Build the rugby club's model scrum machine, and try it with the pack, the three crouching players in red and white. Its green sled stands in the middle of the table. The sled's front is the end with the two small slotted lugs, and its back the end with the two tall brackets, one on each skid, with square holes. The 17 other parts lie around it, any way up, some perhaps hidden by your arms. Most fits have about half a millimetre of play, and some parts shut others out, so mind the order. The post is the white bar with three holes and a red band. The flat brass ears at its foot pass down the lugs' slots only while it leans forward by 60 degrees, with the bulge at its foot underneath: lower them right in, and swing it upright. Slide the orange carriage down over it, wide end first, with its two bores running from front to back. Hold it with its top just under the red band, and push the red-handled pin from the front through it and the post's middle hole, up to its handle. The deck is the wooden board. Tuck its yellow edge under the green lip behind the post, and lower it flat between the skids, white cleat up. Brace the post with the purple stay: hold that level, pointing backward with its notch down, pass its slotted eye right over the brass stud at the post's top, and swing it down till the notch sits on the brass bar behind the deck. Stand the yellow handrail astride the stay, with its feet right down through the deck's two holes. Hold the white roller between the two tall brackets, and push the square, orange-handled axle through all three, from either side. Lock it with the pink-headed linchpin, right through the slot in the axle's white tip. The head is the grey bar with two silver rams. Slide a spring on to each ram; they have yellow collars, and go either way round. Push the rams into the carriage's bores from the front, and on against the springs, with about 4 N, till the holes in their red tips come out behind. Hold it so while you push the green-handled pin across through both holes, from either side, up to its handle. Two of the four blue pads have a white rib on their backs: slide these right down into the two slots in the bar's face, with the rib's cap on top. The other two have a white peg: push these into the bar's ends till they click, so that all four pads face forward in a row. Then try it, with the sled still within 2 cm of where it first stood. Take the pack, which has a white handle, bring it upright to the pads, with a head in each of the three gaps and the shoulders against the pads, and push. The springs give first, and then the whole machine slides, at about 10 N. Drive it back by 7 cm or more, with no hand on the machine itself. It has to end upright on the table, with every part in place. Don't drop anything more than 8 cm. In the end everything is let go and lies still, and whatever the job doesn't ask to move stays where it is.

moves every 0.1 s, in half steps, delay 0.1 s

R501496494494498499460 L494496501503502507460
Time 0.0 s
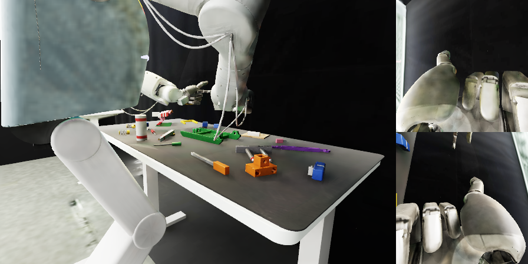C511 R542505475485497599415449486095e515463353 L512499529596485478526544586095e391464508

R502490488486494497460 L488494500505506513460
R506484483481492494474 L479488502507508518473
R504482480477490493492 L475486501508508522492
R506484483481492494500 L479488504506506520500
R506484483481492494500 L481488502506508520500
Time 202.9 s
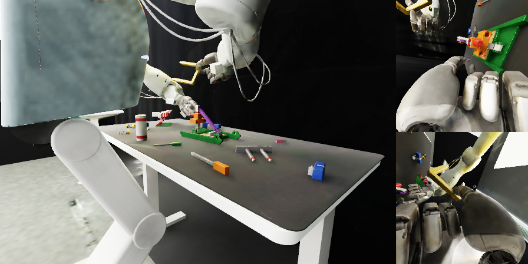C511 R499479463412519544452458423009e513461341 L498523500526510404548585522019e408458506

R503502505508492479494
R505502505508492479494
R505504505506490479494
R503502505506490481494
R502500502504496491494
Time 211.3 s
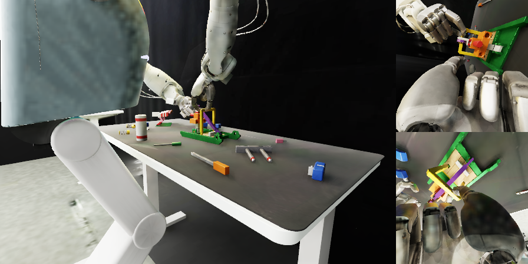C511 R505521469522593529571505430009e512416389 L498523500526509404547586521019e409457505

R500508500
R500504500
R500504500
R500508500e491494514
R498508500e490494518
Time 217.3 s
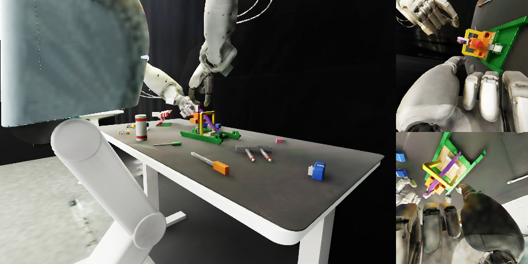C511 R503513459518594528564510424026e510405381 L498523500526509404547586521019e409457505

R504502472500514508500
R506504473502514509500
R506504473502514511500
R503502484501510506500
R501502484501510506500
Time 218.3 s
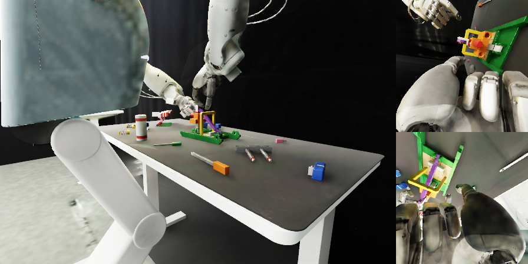C511 R505515446510596527543520412026e514407368 L498523500526509404547586521019e409457505

R503504476500514508500
R503506474502514509500
R503506474502514509500e508512463
R503502484501510506500
R504504482501510506500
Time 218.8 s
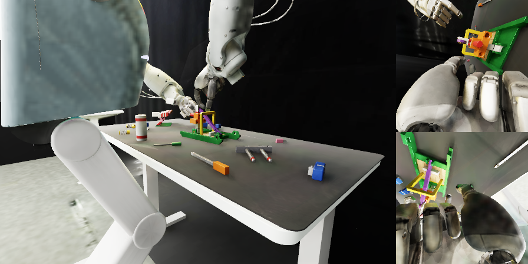C511 R505516440506596527531524408026e515409361 L498523500526509404547586521019e409457505

R503506474500512508500
R504506472502514511500
R503506474502516511500
R503504484501510506500
R504502482501510506500
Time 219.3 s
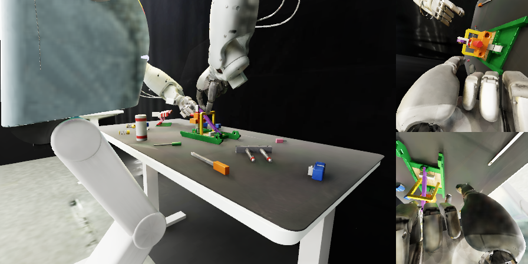C511 R506517434501596527519526405026e516411354 L498523500526509404547586521019e409457505

R505504477502512509500
R505506475502514509500
R503506474502516509500
R504504482501510506500
R504504482501510506500
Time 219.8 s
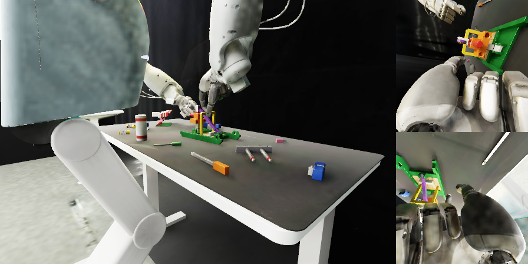C511 R507519428497596528506528404026e515412347 L498523500526509404547586521019e409457505

R503506476500512508500
R503506474502514511500
R503506474502514511500
R504504482501510506500
R504504482501510506500
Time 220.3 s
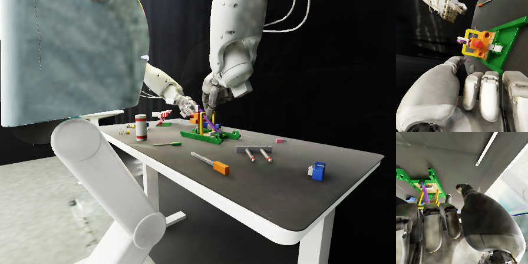C511 R508520422493595529493529405026e514414341 L498523500526509404547586521020e409457505

R503506476502512509500
R503506474502514511500
R503506474500514510500
R501504484501510506500
R501504484501510506500e492512470
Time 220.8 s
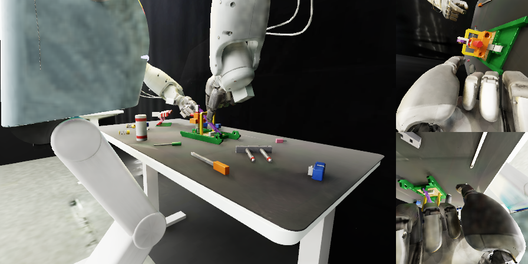C511 R508522416489594531481529406026e513417334 L498523500526509404547586521020e409457505

R505506477502512509500e489514463
R504506472502514509500
R504506472502514509500
R503504484501510506500
R503504484501510506500
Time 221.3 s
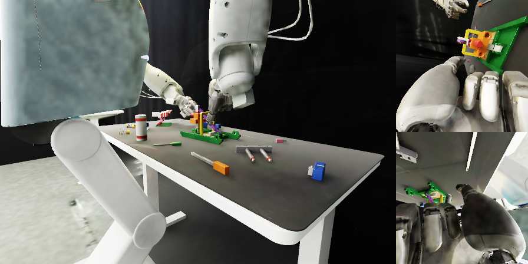C511 R509523410486593534469528409026e510419328 L498523500526509404547586521020e409457505

R503506476500514508500
R503506474502514511500
R505506475502514511500e486512470
R504504482501510506500e487510475
R503504484501510506500
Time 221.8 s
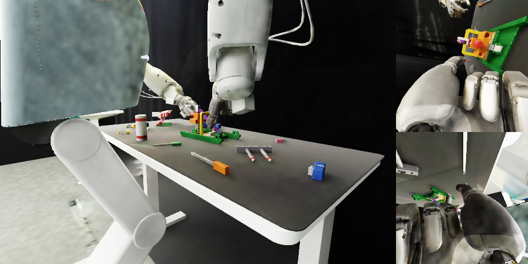C511 R510525404482591536457526414026e508421322 L498523500526509404547586521020e409457505

R503506476500512508500
R504508472502514509500
R503508474502514509500
R503504484501508506500
R503504484501508506500
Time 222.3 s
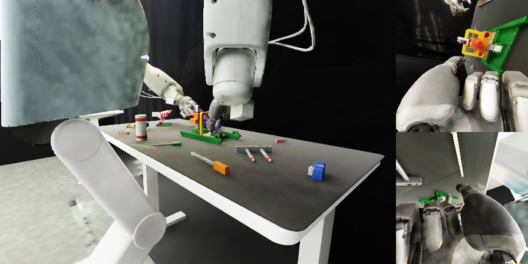C511 R511527398479590540445523420026e506421320 L498523500526509404547586521020e409457505

R503506476500514508500
R504508472500514508500
R506506473502514509500
R504504482501510506500
R503504484501508506500
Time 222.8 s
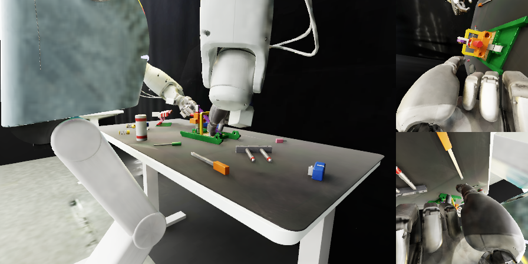C511 R512528391478588543435519427026e505421319 L498523500526509404547586521020e409457505

R503506476502512509500
R503508474502514509500
R503508474500514510500
R504506482501510506500
R504506482501510504500
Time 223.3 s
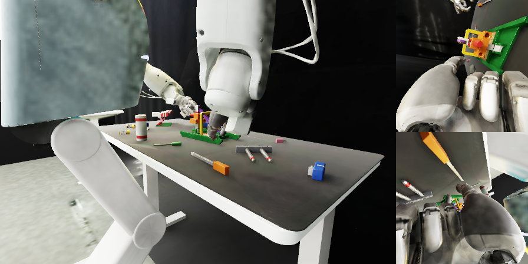C511 R512530386476585546426514434026e505421318 L498523500526509404547586521020e409457505

R503506476500512508500
R503508474500514510500
R505508477502514509500
R504506482501508506500
R503506484501508504500e507500508
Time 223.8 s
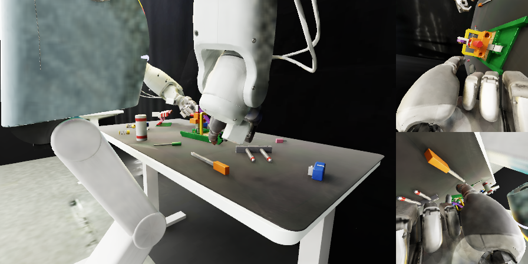C511 R513532380474583550418509443026e504422317 L498523500526509404547586521020e409457505

R502506482501510506500e507500508
R502506482499508506500
R503506484499508504500
R503506486501506504500
R502506488501506504500
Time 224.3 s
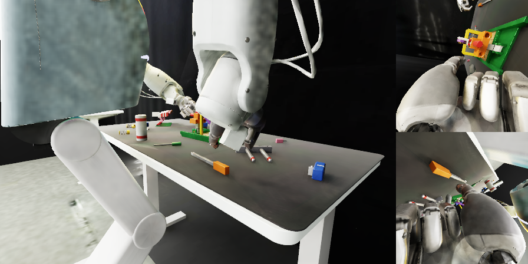C511 R514534376474581552414505449026e504422317 L498523500526509404547586521020e409457505

R502504488501506504500
R502504488501506504500
R502504492
R501504494e505502507
R501506494e505502505
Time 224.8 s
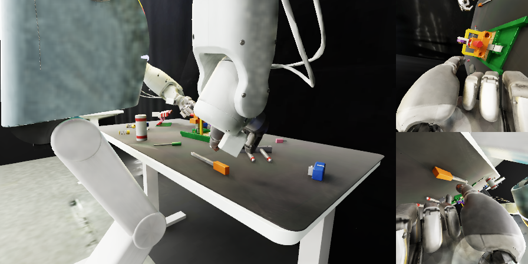C511 R514535373474580554412503453026e504424316 L498523500526509404547586521020e409457505

R501508496500502500500
R500508498
R501506496
R501506494500502502500
R501508496
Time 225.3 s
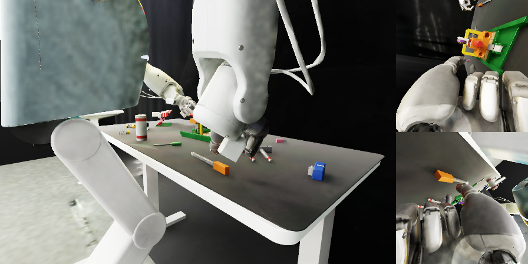C511 R514537372474580554411503454026e504425315 L498523500526509404547586521020e409457505

R501508496
R501508496
R501508496500502502500
R501506496
R500504498
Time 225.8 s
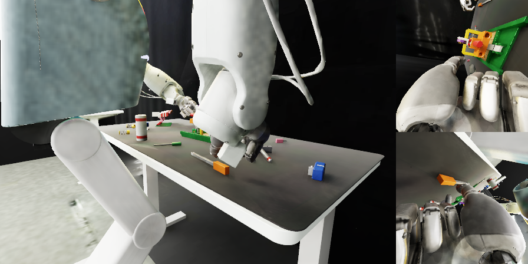C511 R514539372474580554411502455026e503427314 L498523500526509404547586521020e409457505

hold
hold
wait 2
R500496502493500496500
R497492504485500493500
R496486509478500487500
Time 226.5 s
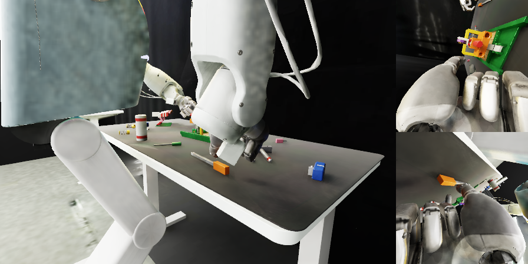C511 R514538372476583550411501455026e505424317 L498523500526509404547586521020e409457505

R495484513471502484500
R496488511474500486500
R494492507482500490500e498476510
R496494507485500493500e488486487
R500494510487500493500
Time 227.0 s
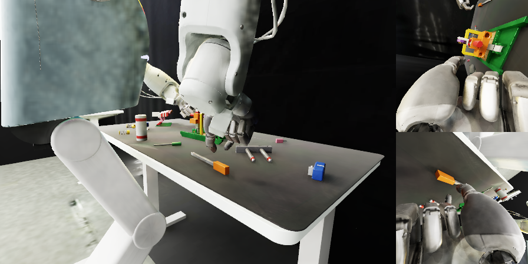C511 R512535374486594531411502455026e508415326 L498523500526509404547586521020e409457505

R499496504493500494500
R500502500
R500506500e493510482
R500508502e492510480
R500508502498500500500
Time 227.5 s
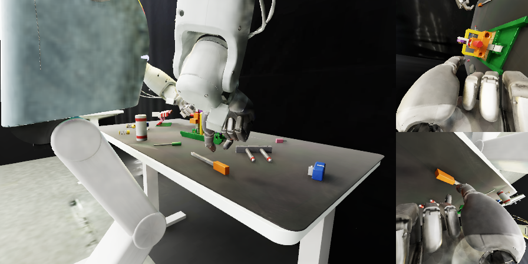C511 R512536375488595528411502455026e507415324 L498523500526509404547586521020e409457505

R500508500
R500508500
R500508500498502500500
R500508500
R500506502
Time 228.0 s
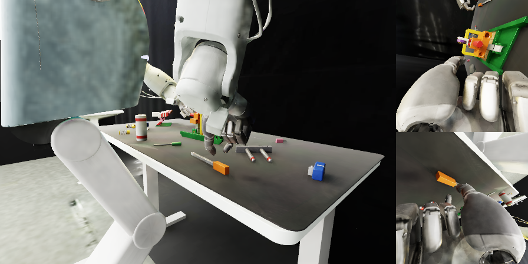C511 R512538375489596527411502455026e507417323 L498523500526509404547586521020e409457505

R500504500498500498500
hold
Re494504491
Re494504489
hold
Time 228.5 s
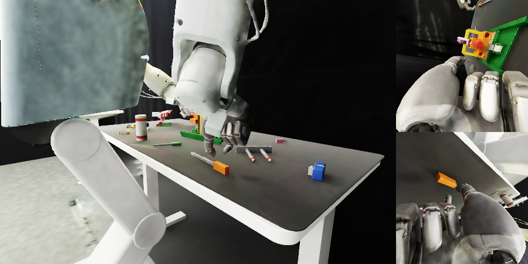C511 R512539375490596526411502455026e507418322 L498523500526509404547586521020e409457505

hold
hold
hold
hold
hold
hold
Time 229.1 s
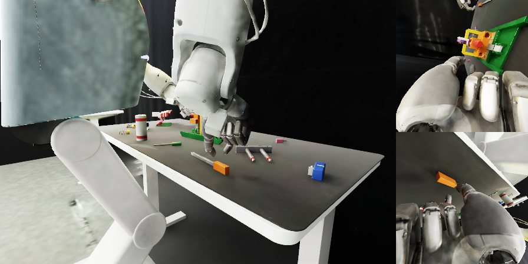C511 R512539375490596526411502455026e506419321 L498523500526509404547586521020e409457505

R500508502502498500496
R499516504
R499516504
R499514504
R500514502
R500512502
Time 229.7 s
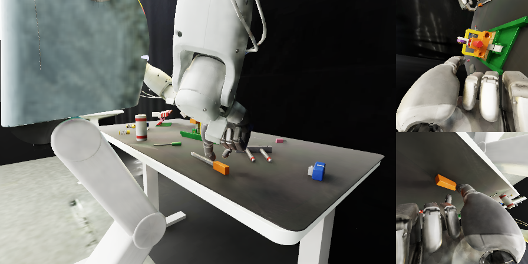C511 R512543376489596527411503454024e505424318 L498523500526509404547586521020e409457505

R500510502
R500508502
R500508500
R500508500
R500508500
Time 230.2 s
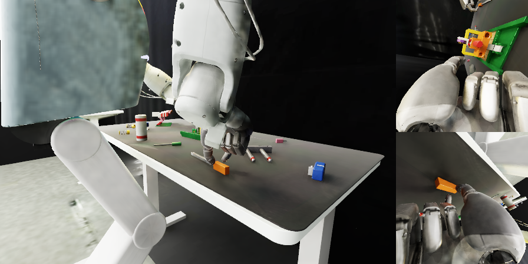C511 R512545377489596527411503454024e504427316 L498523500526509404547586521020e409457505

R500508500
R500508502
R500508502
R500508500
R502508500
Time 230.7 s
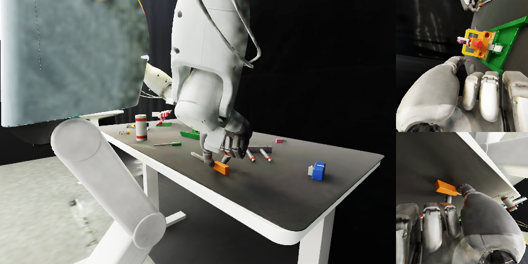C511 R511547377489596527411503454024e503430314 L498523500526509404547586521020e409457505

R502508500
R500508502
R498506502
R498504500
hold
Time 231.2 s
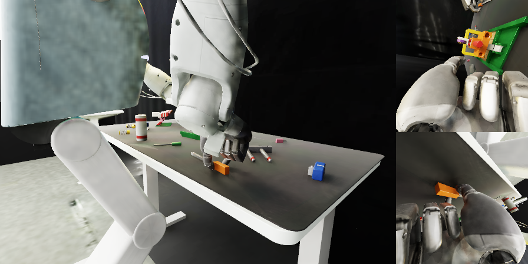C511 R511549377489596527411503454024e502432312 L498523500526509404547586521020e409457505

hold
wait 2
R502502500502500500494
R502502500502500500494
hold
hold
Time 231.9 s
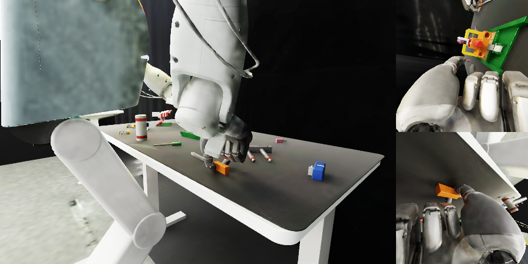C511 R512549377489596527411503454017e501433311 L498523500526509404547586521020e409457505

hold
hold
R500500500500500500484
R500500500500500500484
R500500500500500500491
R500500500500500500491
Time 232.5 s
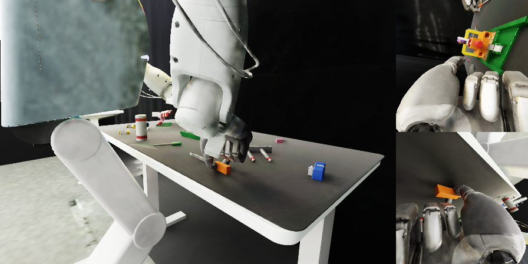C511 R512549377489596527411503454012e502431313 L498523500526509404547586521020e409457505

R500500500500500500491
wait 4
R502478500
R504456501
R518444500498510500491
R529440500500520500491
R530460502500522500491
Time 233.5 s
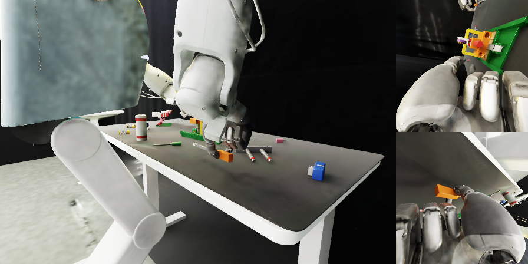C511 R515538377491595528408502462012e506422319 L498523500526509404547586521020e409457505

R528480504500520500491
R524488503500520500491
R518492502500516500491
R520494502500516500491e506494511
R526494501500520500491e507494514
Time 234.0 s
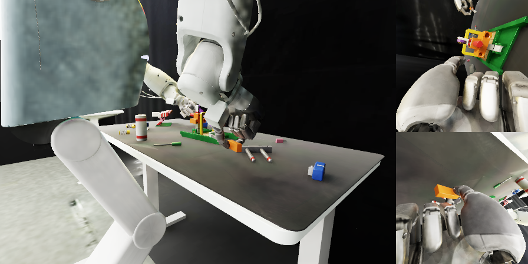C511 R520535378495595530403502477012e506417321 L498523500526509404547586521020e409457505

R526494501498522500491
R518496502500516500491
R520496502500514500491
R526496503500518500491
R526498503500522500491
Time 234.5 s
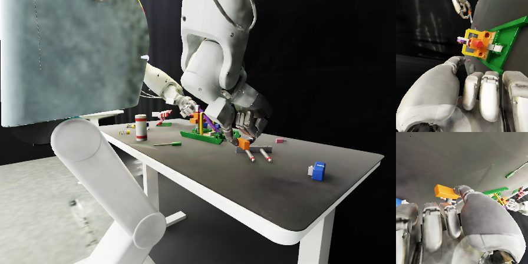C511 R528533378501595530400502496012e506417322 L498523500526509404547586521020e409457505

R520498502500516500491e510500512
R520498502500516500491e511498517
R526500503500520500491
R528500502500522500491
R520500500500516500491
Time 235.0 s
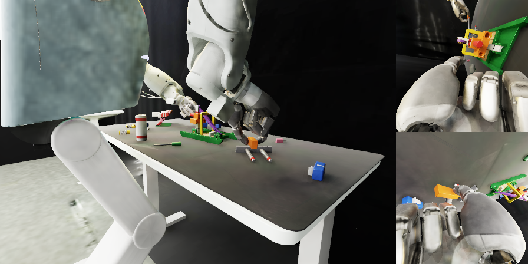C511 R534533379506595529401502513012e507418323 L498523500526509404547586521020e409457505

R518500502500514500491e509500514
R524500503500520500491e519494535
R528500502500520500491
R520502502500514500491
R520502502498516500491e520490543
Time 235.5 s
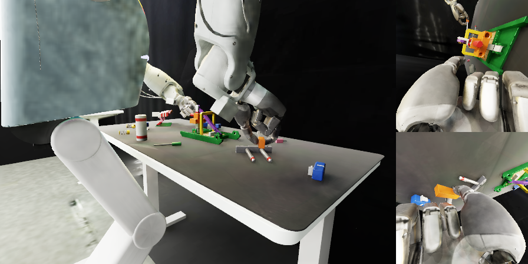C511 R540533379510595528404502529012e510418328 L498523500526509404547586521020e409457505

R526502501498520500491e520490549
R528500504500520500491
R520500504500514500491
R520502502500516500491e510496531
R526504501500520500491e513498535
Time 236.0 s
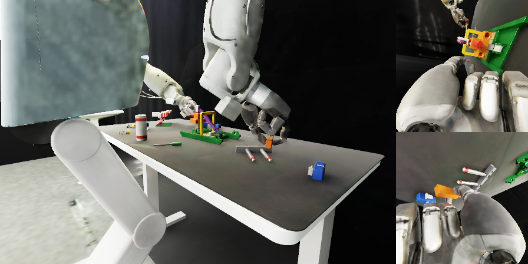C511 R547534380515596525412502548012e514417337 L498523500526509404547586521020e409457505

R526504503500520500491
R520502504500514500491
R520504502500516500491
R524508503500520500491e510508529
R524510503500520500491e508508528
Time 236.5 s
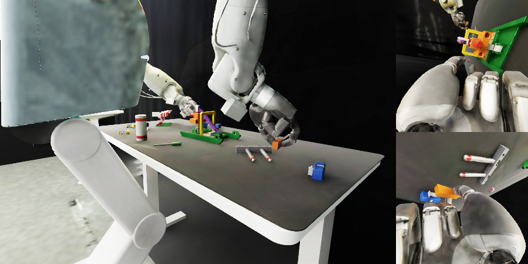C511 R552535380519595523420501560012e516418343 L498523500526509404547586521020e409457505

R518508502500516500491
R514510503500512500491
R514514503498510498491
R512514500498510498491
R508512502500510498491
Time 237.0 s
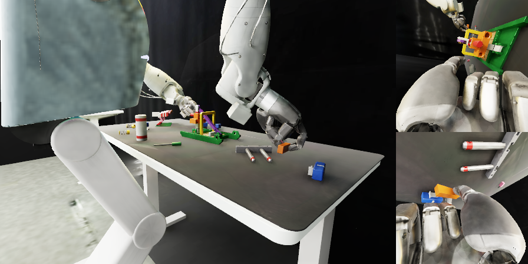C511 R557538381521596520429501571012e518421348 L498523500526509404547586521020e409457505

R508512502500510498491
R508512500498508498491
R506510501499508496491
R502508500
R500508500
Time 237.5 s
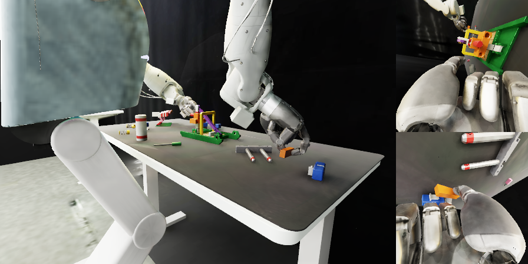C511 R559541381521596519434500575012e519424350 L498523500526509404547586521020e409457505

R502510500
R502508500
R500508500
R500508500
R500508500
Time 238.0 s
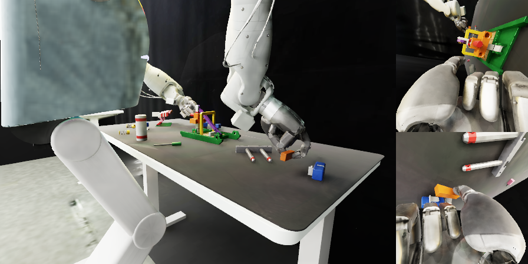C511 R560543381522596519434500575012e519426351 L498523500526509404547586521020e409457505

R500508502
R500508500
R500508500
R500508500
R500506500
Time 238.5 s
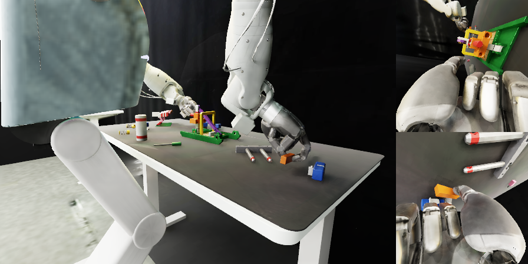C511 R560545381522596519434500575012e520428351 L498523500526509404547586521020e409457505

R500506500
R500506500
hold
hold
hold
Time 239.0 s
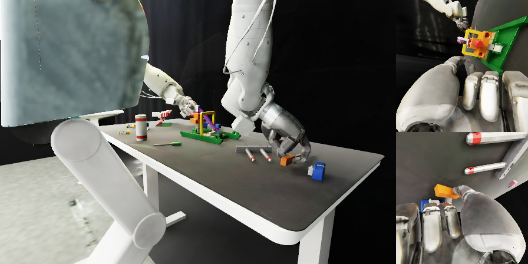C511 R560546381522596519434500575012e520429351 L498523500526509404547586521020e409457505

hold
R500502500500500500491
R500506500
R500508500
R500508500
R500508500
R500508500
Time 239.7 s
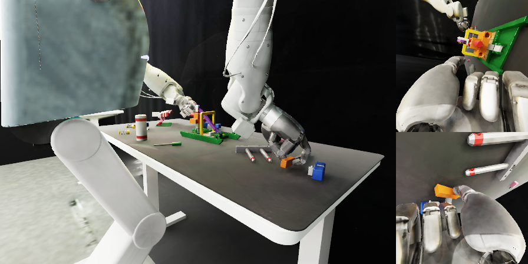C511 R561548381522596519434500575012e520431351 L498523500526509404547586521020e409457505

R500508500
R500508500
R498504500
hold
hold
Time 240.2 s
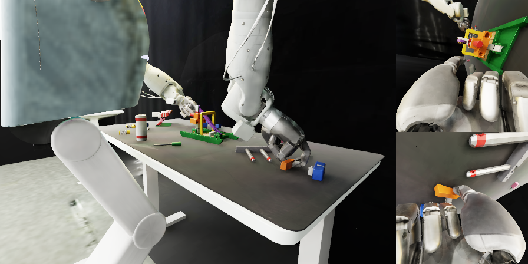C511 R561549381522596519434500575012e520432351 L498523500526509404547586521020e409457505

hold
hold
R500502498500500500516
R500500498500500500516
R498500500500500500511
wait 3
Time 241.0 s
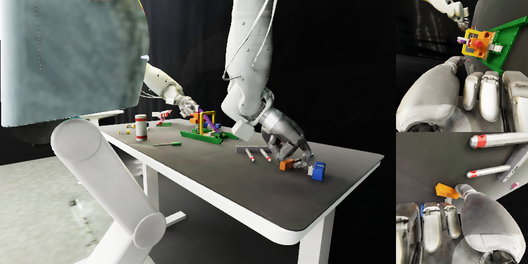C511 R560549381522596519434500575022e520432350 L498523500526509404547586521020e409457505

hold
R500498500
R500494500
R498492498
R498492498
R498492498
R498494500
R498494500
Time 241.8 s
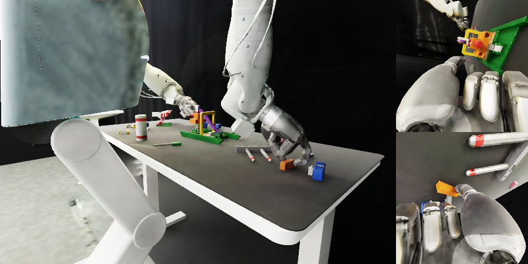C511 R560547381522596519434500575022e520430350 L498523500526509404547586521020e409457505

R498494498
R498492498
R498492498
R498492500
R498494500
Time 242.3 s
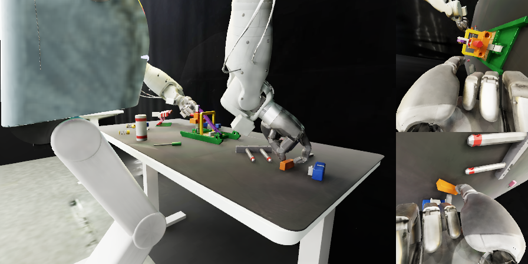C511 R560545380521596519434500575022e519428349 L498523500526509404547586521020e409457505

R498494498
R498492498
R498492498
R498492498
R498496500
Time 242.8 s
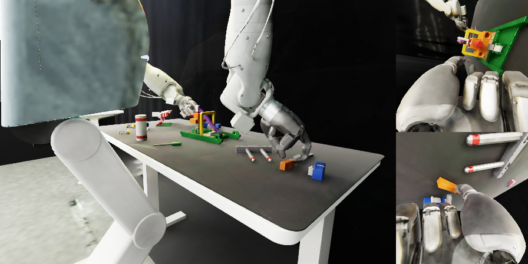C511 R559543380521596519434500575022e519427349 L498523500526509404547586521020e409457505

hold
hold
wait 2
R500488500 L495500497503500496540
R500476500 L487498493503500495540
R500472500 L482498496505500497521
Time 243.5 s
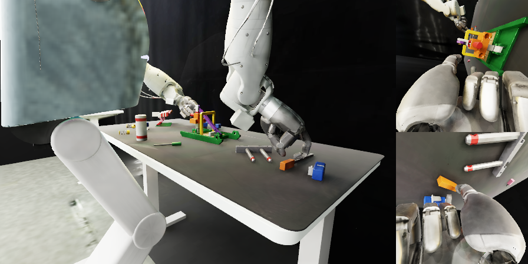C511 R559541380522596519434500575022e519424349 L497523499526509404549584522056e407455507

R500474500e496466518 L484500497505500497500
R502480500505510505500e497472514 L480498496505498495500
R502486502511518508500 L475498495508498493500
R502490502507514506500 L480498498505498495500
R500496500509516508500e497492504 L480500500505500495500
